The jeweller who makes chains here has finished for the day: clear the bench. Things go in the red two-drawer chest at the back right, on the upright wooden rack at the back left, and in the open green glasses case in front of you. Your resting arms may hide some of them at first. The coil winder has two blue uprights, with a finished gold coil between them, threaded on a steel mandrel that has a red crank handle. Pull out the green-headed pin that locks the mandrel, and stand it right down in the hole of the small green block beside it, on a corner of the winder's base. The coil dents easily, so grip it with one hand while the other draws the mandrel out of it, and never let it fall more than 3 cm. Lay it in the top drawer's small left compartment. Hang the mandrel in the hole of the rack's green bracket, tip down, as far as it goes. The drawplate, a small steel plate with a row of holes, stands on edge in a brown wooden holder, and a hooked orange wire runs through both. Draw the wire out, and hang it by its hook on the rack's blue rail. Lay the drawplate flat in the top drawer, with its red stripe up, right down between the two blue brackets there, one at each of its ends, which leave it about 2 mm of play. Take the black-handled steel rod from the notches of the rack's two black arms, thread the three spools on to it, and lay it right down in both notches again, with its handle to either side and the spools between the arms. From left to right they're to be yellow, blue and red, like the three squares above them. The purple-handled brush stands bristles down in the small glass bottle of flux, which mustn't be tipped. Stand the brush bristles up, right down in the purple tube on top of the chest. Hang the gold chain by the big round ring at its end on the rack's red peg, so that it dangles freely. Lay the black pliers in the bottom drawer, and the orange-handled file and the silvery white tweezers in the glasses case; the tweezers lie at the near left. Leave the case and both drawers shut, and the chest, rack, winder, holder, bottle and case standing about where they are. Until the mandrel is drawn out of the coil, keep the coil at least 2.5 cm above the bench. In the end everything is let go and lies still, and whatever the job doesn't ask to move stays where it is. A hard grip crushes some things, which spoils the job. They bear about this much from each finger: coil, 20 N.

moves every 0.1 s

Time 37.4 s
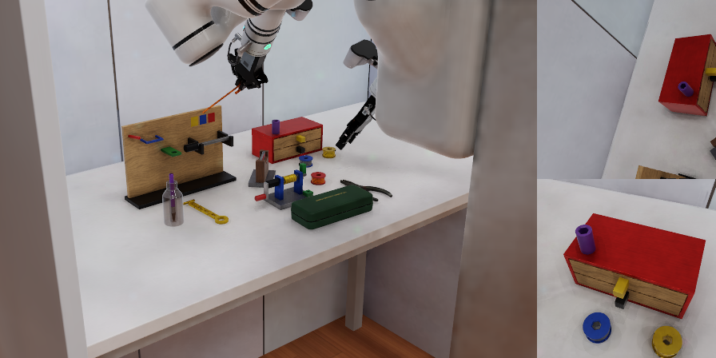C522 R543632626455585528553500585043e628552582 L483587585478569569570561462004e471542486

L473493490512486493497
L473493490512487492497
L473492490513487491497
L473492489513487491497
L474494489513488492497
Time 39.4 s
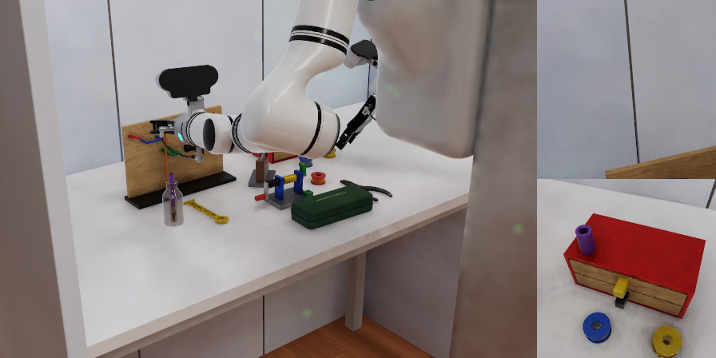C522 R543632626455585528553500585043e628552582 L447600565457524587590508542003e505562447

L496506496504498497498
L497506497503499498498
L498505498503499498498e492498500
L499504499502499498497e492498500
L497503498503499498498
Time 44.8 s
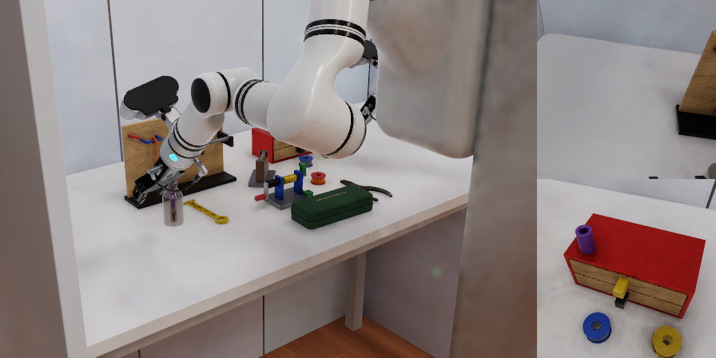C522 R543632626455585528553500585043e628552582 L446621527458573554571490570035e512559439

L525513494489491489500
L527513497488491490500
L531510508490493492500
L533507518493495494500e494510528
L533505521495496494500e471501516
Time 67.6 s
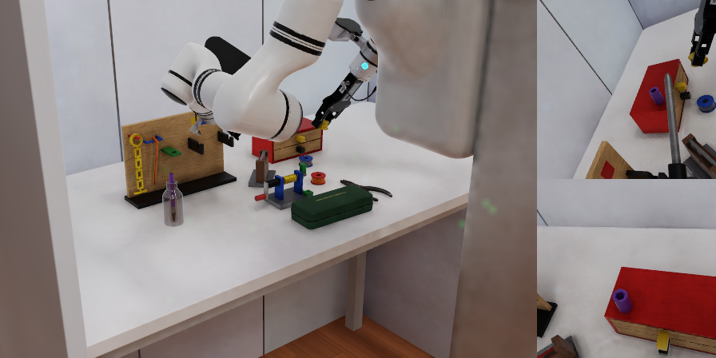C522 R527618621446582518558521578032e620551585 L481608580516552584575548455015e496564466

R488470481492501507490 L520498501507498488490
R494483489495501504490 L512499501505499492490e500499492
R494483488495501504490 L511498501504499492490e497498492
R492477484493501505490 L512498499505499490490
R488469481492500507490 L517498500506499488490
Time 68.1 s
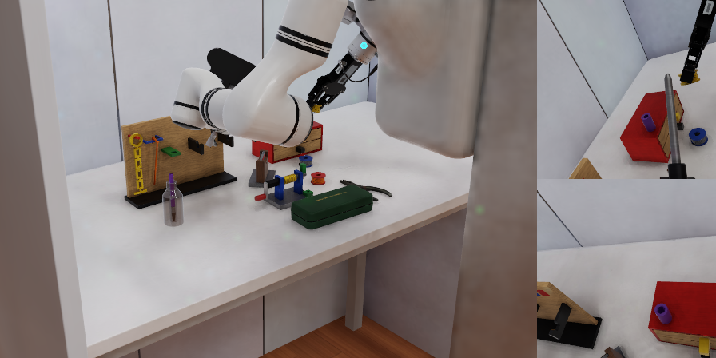C522 R522606613438578510557536574032e622551586 L489608580523541588583539460015e499565464

R493482488495500504490 L512498501504499491490
R493482488495501504490 L512497501504499491490
R491476484493501505490 L515497501506500489490e501500498
R487469480492501507490 L520497501507500487490e501500499
R493482488495500504490 L510498500504499492490
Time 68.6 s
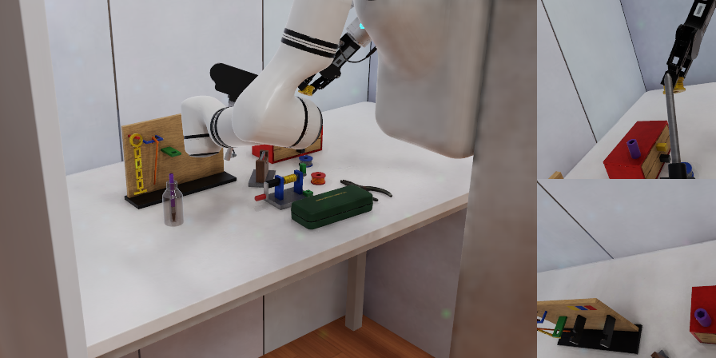C522 R517594606431572503554549568032e621550586 L497607580529529591588528463015e502566464

R493482488496500504490 L502498500501499497490
R492479486494501505490
R490477485494500506490
R493483487495500504490 Le491497497
R495487491497500502490 Le490496496
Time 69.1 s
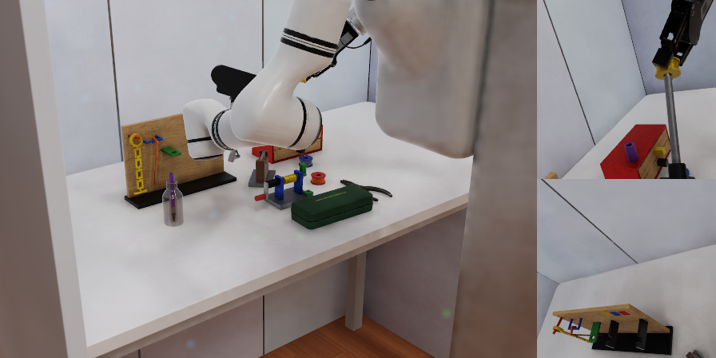C522 R514585600426567498551559563032e621550586 L498607580529528591589527463015e501566463

R494492491498500502490 L496499500
R494496491498500502490 L499499501
R494497491498500502490
R495498493498500502490
R496499494
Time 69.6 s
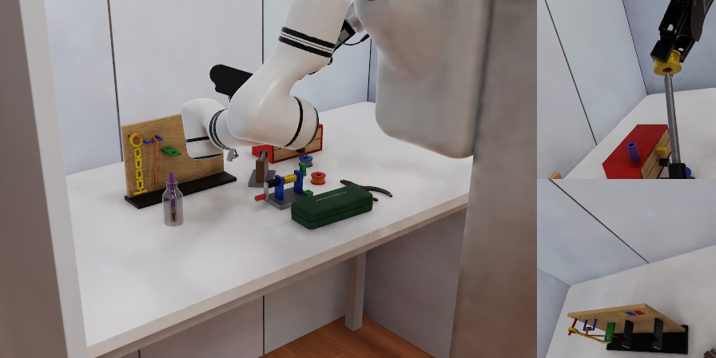C522 R511583597424565496549562561032e620551585 L497607580529528592589527463015e500565463

R497500494498500501490 Le491496497
R496499494 Le491496496
R496499494 L498500500
R496499494499500501490 L499500500
R498499496
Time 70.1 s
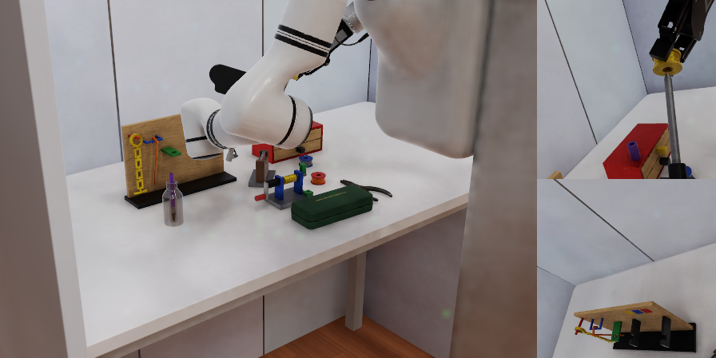C522 R509582595423564495549564559032e619552585 L497607580529528591589527463015e498564462

hold
hold
hold
hold
hold
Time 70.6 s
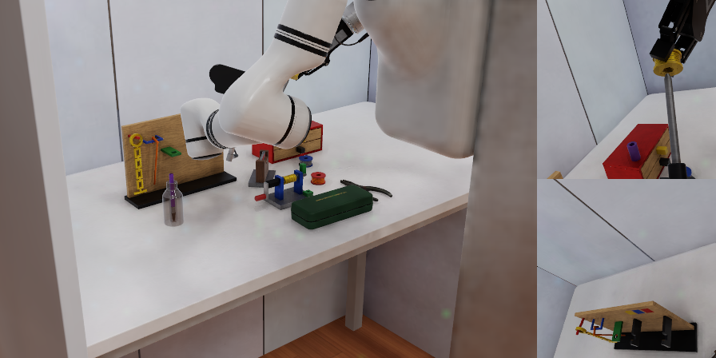C522 R509582594423563494549564559032e619552584 L497607580529528591589527463016e498564462

R499501499
R498501499499499500490
R496505497
R494508496
R492513491
R490517489
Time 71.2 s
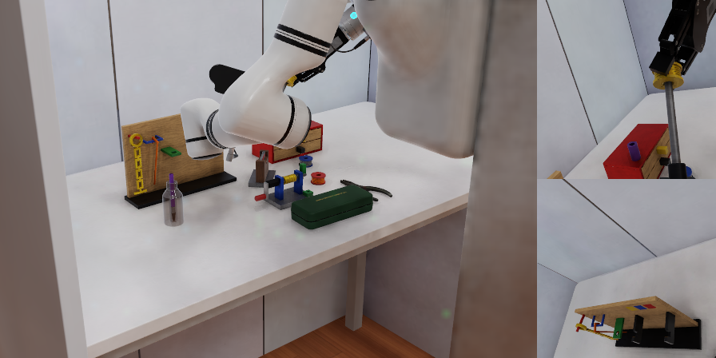C522 R506586592423563493548565559032e617554583 L497607580529528592589527464016e498564462

R490519488
R489519488
R494511493
R494510493
R494511494
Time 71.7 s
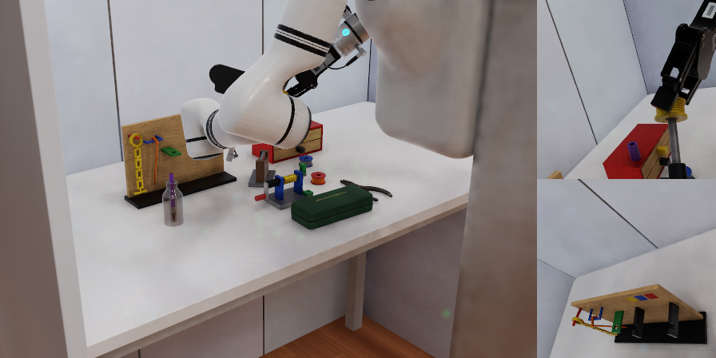C522 R502593587423563493548565559032e615558578 L497607580529528592589527464016e498564462

R494512492
R496507496
R497506496
R497506497
R497507496
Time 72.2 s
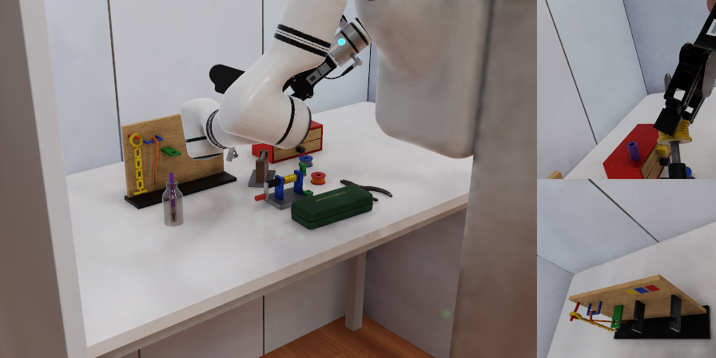C522 R500597585423563493548565559032e613559576 L497607580529528591589527463016e498564462

R497506497e501498503
R497506497e502497504
R497505498
R497504498
R498503499
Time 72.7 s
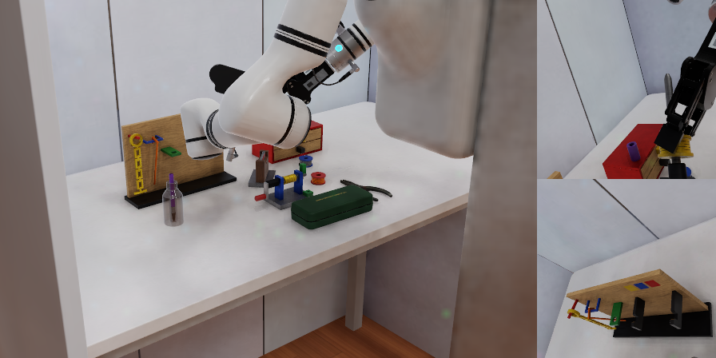C522 R499600583423563493548565559032e613559576 L497607580529528591589527463016e498564462

R499501499
hold
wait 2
R500500500501500500514
R500500500501500500512
R500500500500500500510
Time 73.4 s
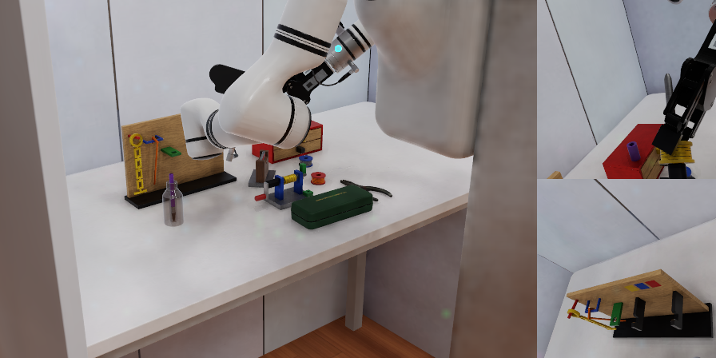C522 R499600583423563494548565559041e613560576 L497607580529528591589527463016e498564462

hold
hold
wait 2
R513495496
R527489492
R534488490
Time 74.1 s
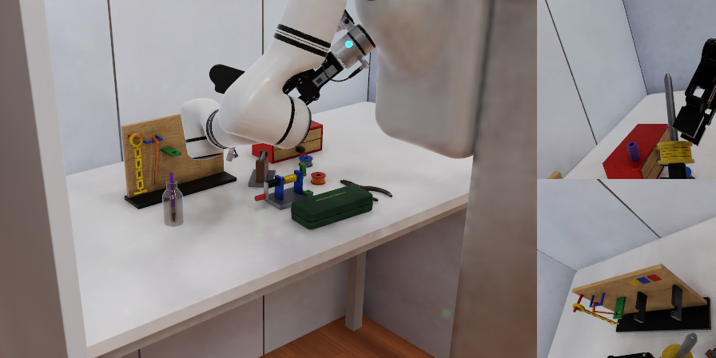C522 R503597581422563493548565559042e617560575 L497607580529528591589527463016e498564462

R524494494
R519511504505499496500
R520524512511499493500
R519524513511499493500
R516522515511498493500
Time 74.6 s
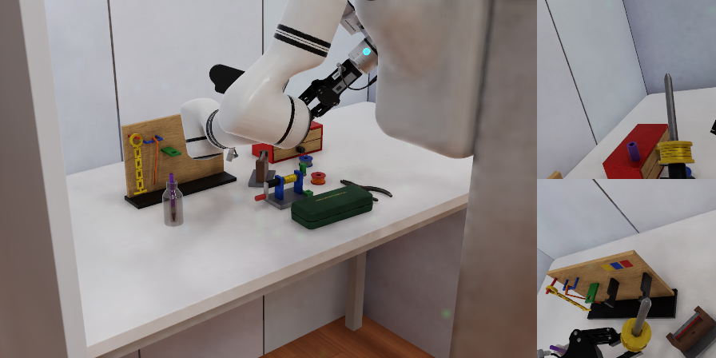C522 R515603584428569501552553567042e625560573 L497607580529528591589527463016e498564462

R516525519512498492500
R515524518511499493500
R514524519510498493500
R513525522511498492500
R512523522510498492500
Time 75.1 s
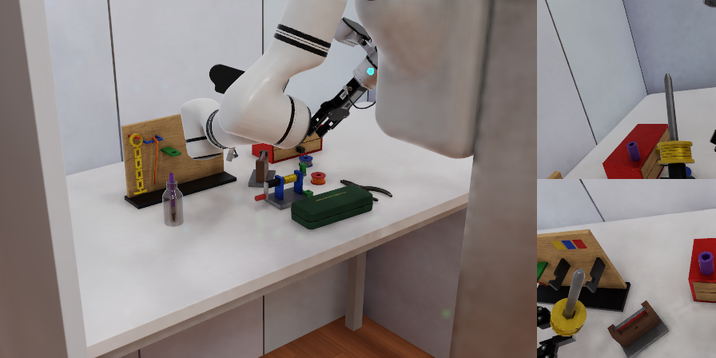C522 R523616594438578513555531577042e625559573 L497607580529528591589527463016e498564462

R509522521510497492500
R509523523510497491500e491502500
R509522523510498492500e491503499
R503512511505499496500
R501509510504498497500
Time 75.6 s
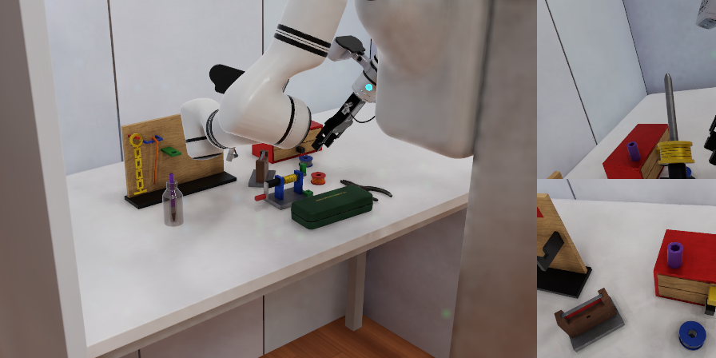C522 R527625603448582522555513582042e622559574 L497607580529528591589527463016e498564462

R500509512504498496500
R502511513504499495500
R500508510504499497500
R500507508503499498500
R500505506502499498500
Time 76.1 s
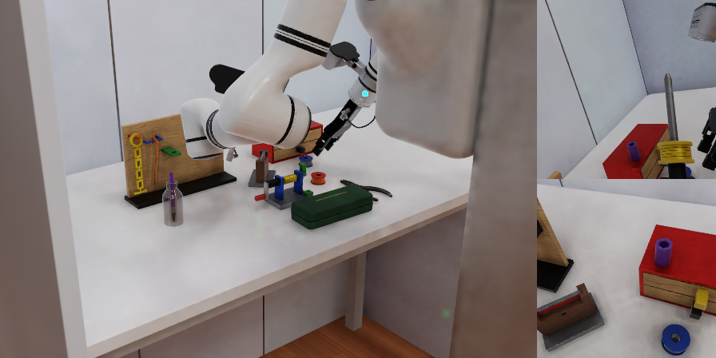C522 R528630609452584526555505584042e619559576 L497607580529528591589527463016e498564462

R500504505502499498500
R500504505502499498500
R500504505502499498500
R499503505
R499503503502499499500
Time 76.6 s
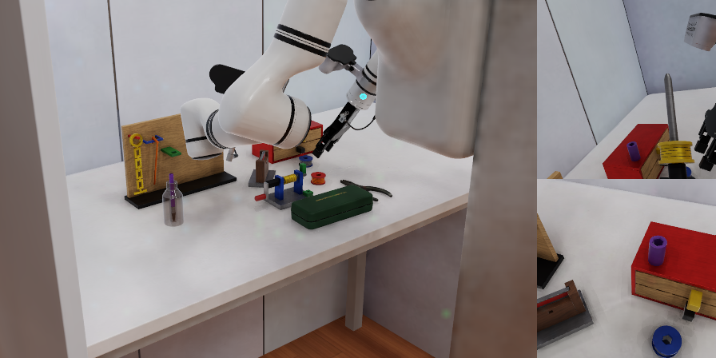C522 R528632611455585528554501584042e618559577 L497607580529528591589527463016e498564462

hold
hold
hold
hold
R488505507
R476511514
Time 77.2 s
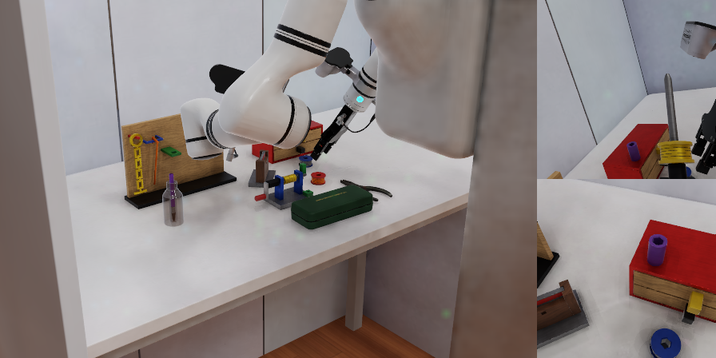C522 R526634614456585529554499584042e615558577 L497607580529528591589527463016e498564462

R474513513
R479515508
R489512504
R493506501
R495502500499500501490
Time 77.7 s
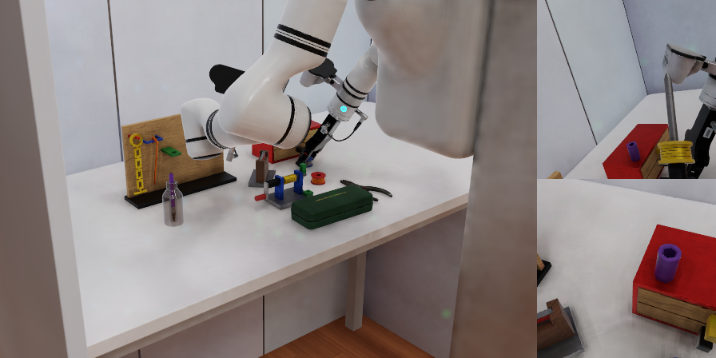C522 R519640617455585529553500585041e606558578 L497607580529528591589527463016e498564462

R498501500499500501490e499496506
R499499501500500500461e500496506
R500499502501500500466
R500499501500500500469
R500500500500500500469
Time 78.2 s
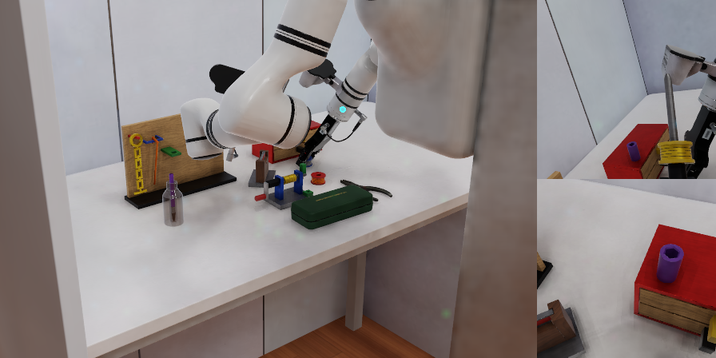C522 R519640617455585528553500585032e607556580 L497607580529528591589527463016e498564462

R500500501500500500469
R504480503499500502490
R508460503497500504490
R517451508493501508490
R525453510489502510490
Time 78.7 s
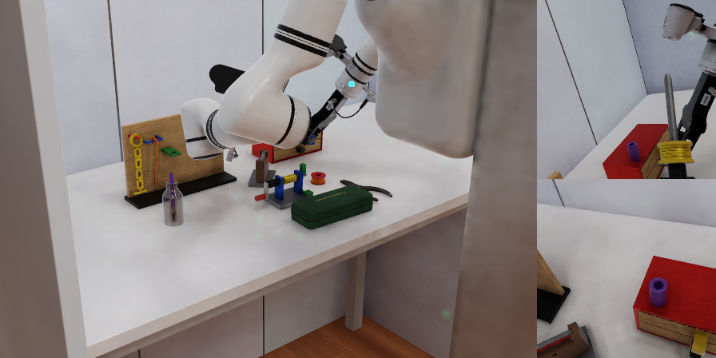C522 R522624617447582521552512584032e616553584 L497607580529528591589527463016e498564462

R519452503487502511490
R508449492487502512490
R499448483486501513490e521492502
R497450482486500512490e515494500
R491453477486500510490
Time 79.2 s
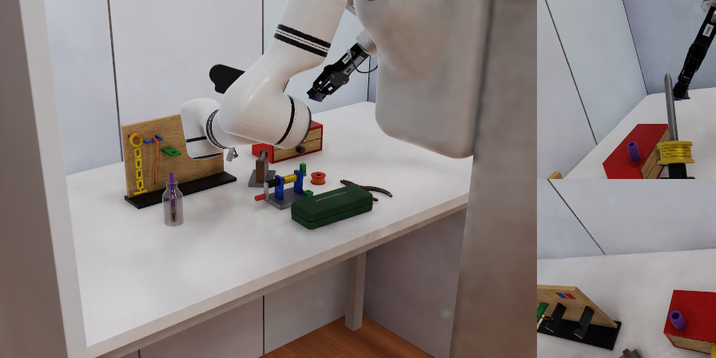C522 R523601613431572506549540578032e629547587 L497607580529528591589527463016e498564462

R486454474487500509490
R478459470488499508490
R473463468490499508490
R478479474494499505490
R487493484497499503490
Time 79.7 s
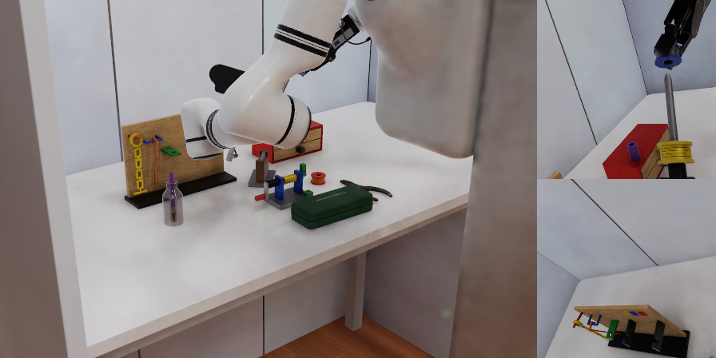C522 R513582599422562493541560568032e626546588 L497607580529528591589527463016e498564462

R493500491
R494500493498499501490
R494500493
R495500494
R495500493499500501490
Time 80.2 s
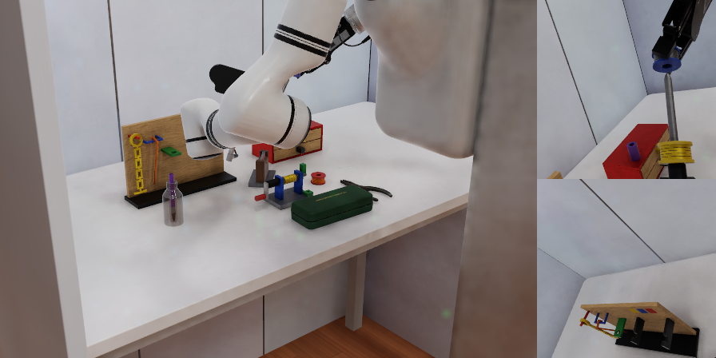C522 R510582596421561491540562567032e624548588 L497607580529528591589527463016e498564462

R494499494
R496500495
R498500497
R499500498
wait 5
R500502500498500501490
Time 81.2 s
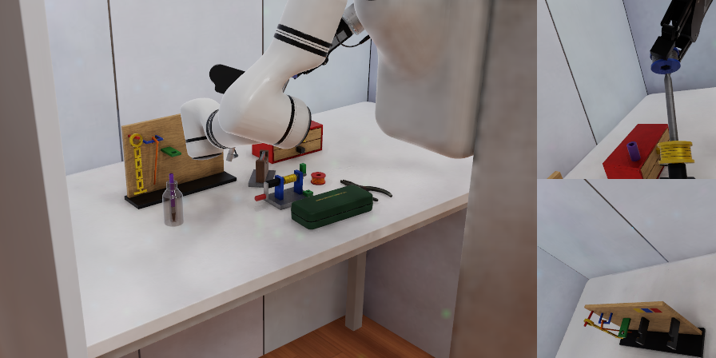C522 R509582594421560490539563567032e623548587 L497607580529528591589527463016e498564462

R501503500497499502490
R501504500
R500502500
R497505497
R496509496
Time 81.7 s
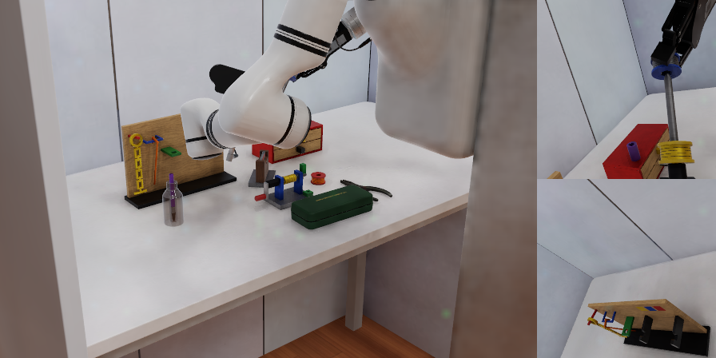C522 R508584593420558488538565565032e623550586 L497607580529528591589527463016e498564462

R493514492
R491518490
R491518488
R492515490
R494512493
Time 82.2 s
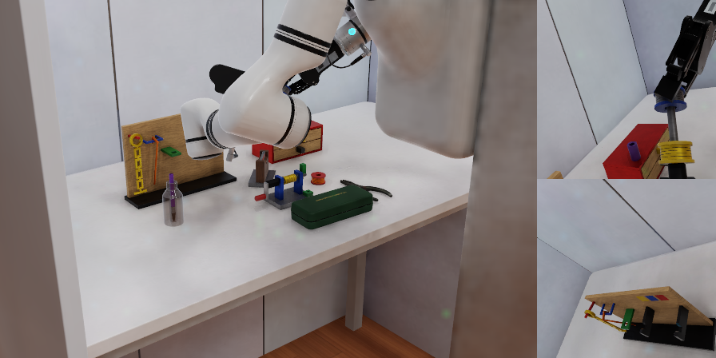C522 R504591588420558488538565565032e620554583 L497607580529528591589527463016e498564462

R497508497
R498506497
R497506497
R497507496
R498506497
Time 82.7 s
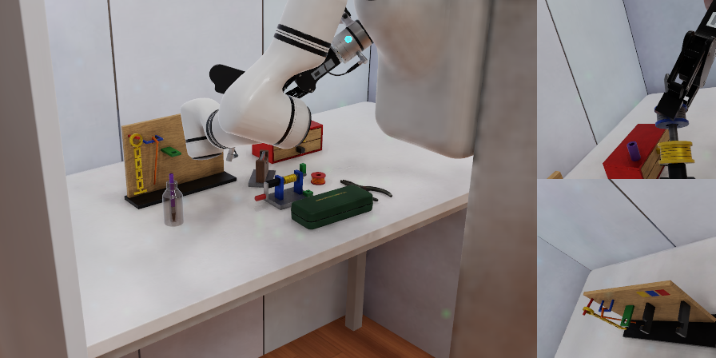C522 R502594586420558488538565565032e619555581 L497607580529528591589527463016e498564462

R498506497
R498506497
R498506498
R499504499
hold
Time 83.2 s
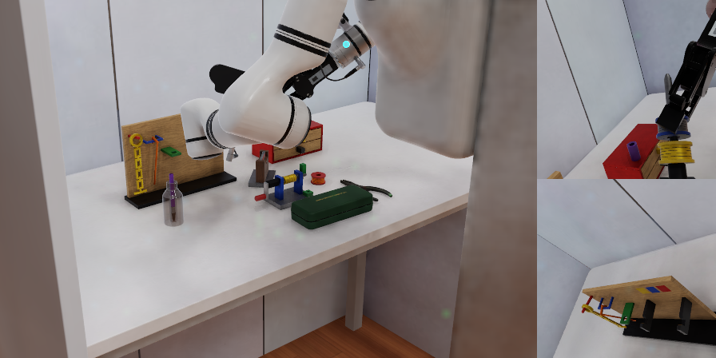C522 R501596585420558488538566565032e618556580 L497607580529528591589527463016e498564462

hold
hold
R501501501500500500514
R501501501500500500512
R500500500500500500510
hold
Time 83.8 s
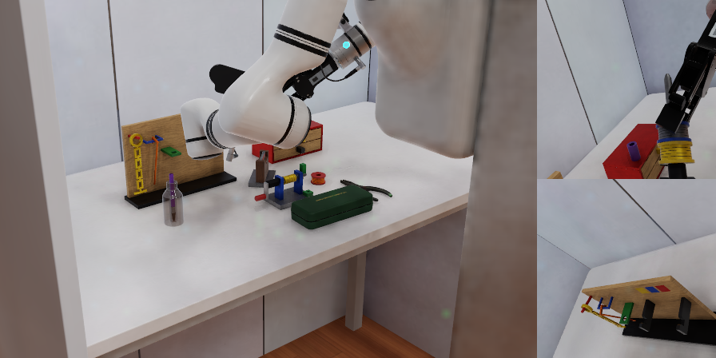C522 R501596585420558488538565565042e619556579 L497607580529528591589527463016e498564462

hold
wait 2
R514495497
R528491494
R536492494
R525495497
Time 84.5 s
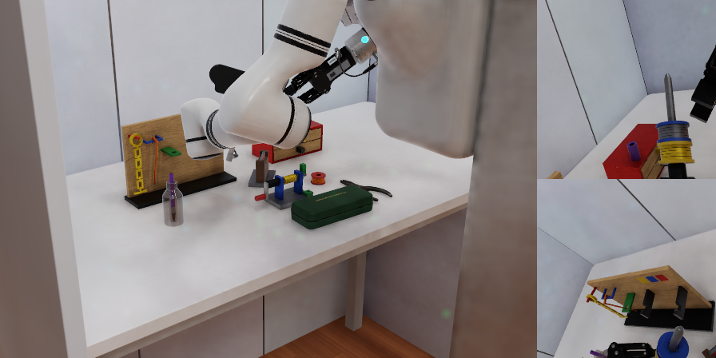C522 R510593582420558488537565566042e626556578 L497607580529528591589527463016e498564462

R518512502505498496500
R517526506512494493500
R520534507515492491500
R520533507514492491500
R519533507514493491500
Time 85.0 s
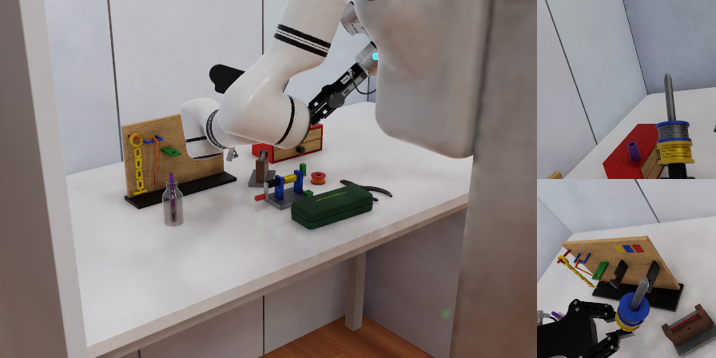C522 R519606584429570493536545582042e630555578 L497607580529528591589527463016e498564462

R519532507515493491500
R519532506515492491500
R519532506514492491500
R511519504508496495500
R509516504507496496500e500505493
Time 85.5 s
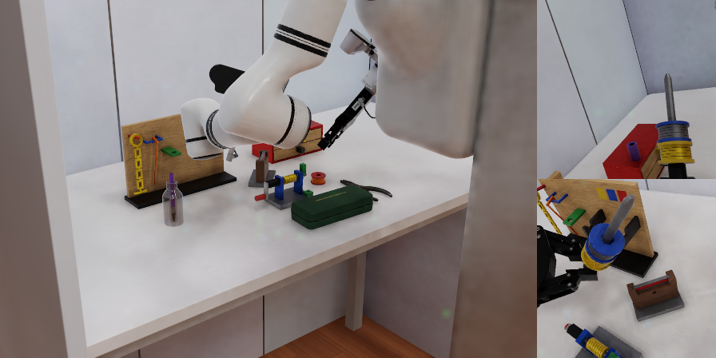C522 R527620587439579501530522593042e630555577 L497607580529528591589527463016e498564462

R510518504509495495500
R512521502508496494500
R507511501505497497500
R505509501504497498500
R505510502505497498500
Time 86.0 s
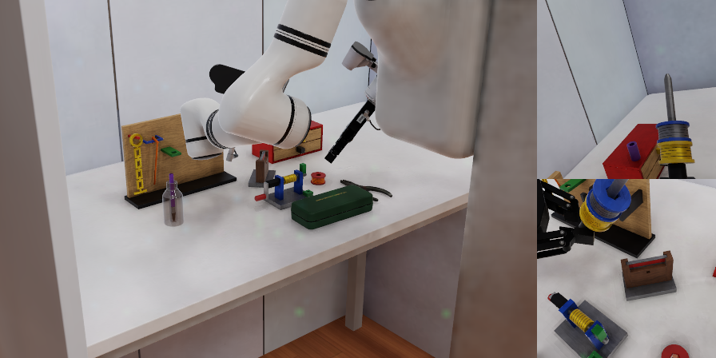C522 R531627588444583507525509596042e630557575 L497607580529528591589527463016e498564462

R506511502504498497500
R505508501503498498500
R504507501503498498500
R504506501503499499500
R503506501503499499500
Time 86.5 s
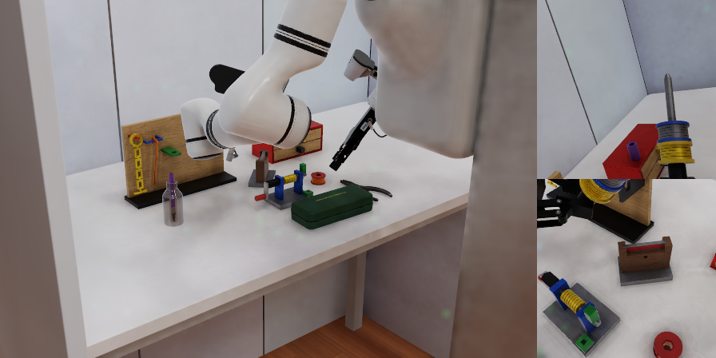C522 R534631589447584510522503597042e630557574 L497607580529528591589527463016e498564462

R503506500503499498500
R502505500
R502503500
hold
hold
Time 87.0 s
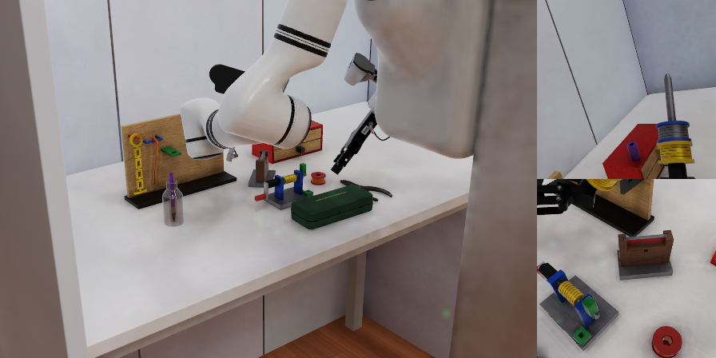C522 R534632589448585511522500598042e629558573 L497607580529528591589527463016e498564462

hold
R487506503
R473511505
R470513504
R476515502
R487512501
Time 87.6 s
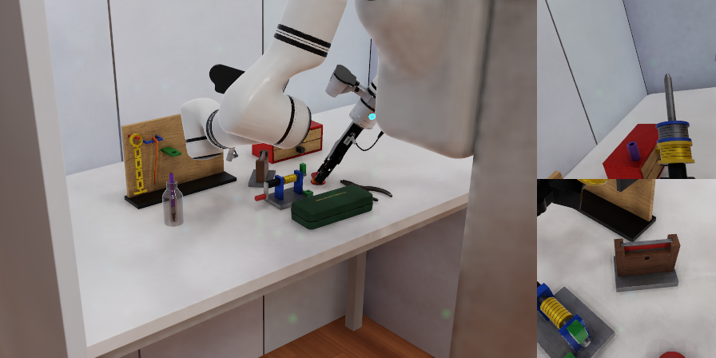C522 R526639592449585512522500598042e620560574 L497607580529528591589527463016e498564462

R492506499
R495502499500499500490
R498501500500499500490
R498499499500499500461
R500500500500500500466
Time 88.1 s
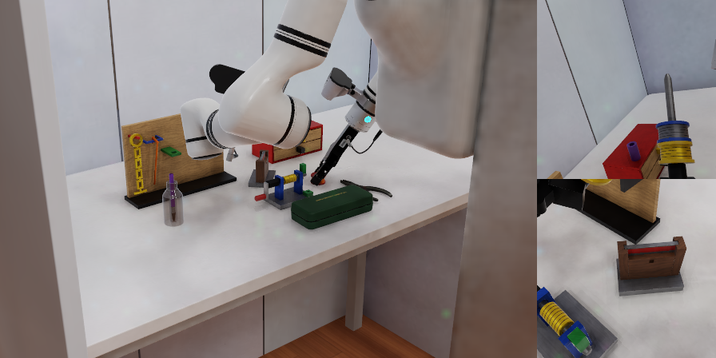C522 R524640591448585511521500598032e619560575 L497607580529528591589527463016e498564462

R500500500500500500469
R500500500500500500469
R500500500500500500469
R503481504499500502490
R506463508497500503490
R512455521494501507490
R519457528491502509490
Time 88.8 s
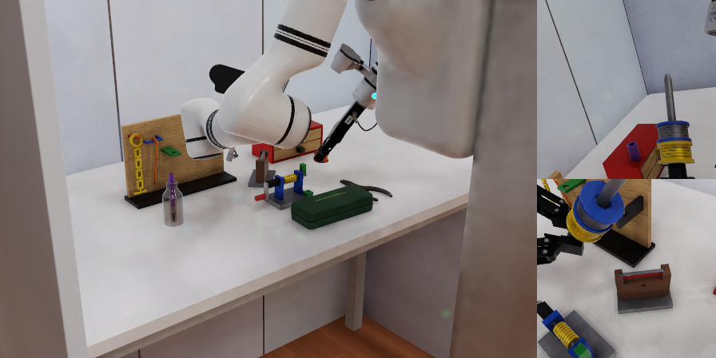C522 R526626595442581505520509598032e626555580 L497607580529528591589527463016e498564462

R513454526488503511490
R503450518487503512490
R494447511486502513490e512485509
R491448508486502512490
R486449501485501511490
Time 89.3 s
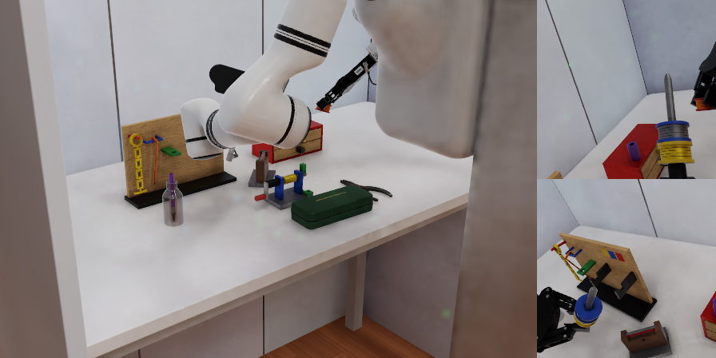C522 R525601602426566490518535592032e634545586 L497607580529528591589527463016e498564462

R481449498485500511490
R473453491486499510490
R467458484488499509490
R473475484493499506490
R484490489497499504490
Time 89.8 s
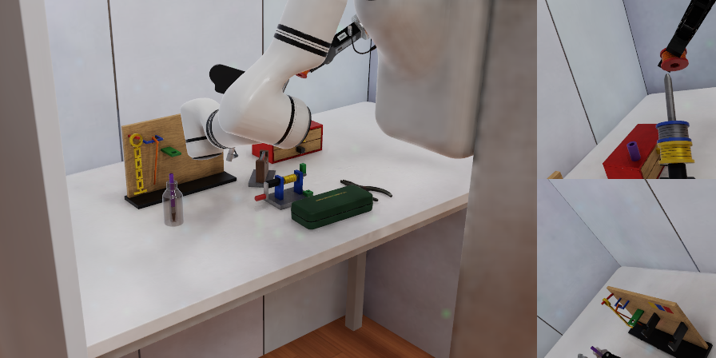C522 R513582597417551478511554583032e628544590 L497607580529528591589527463016e498564462

R491498494498500502490
R493499495
R493499495498500501490
R494499495
R494498495
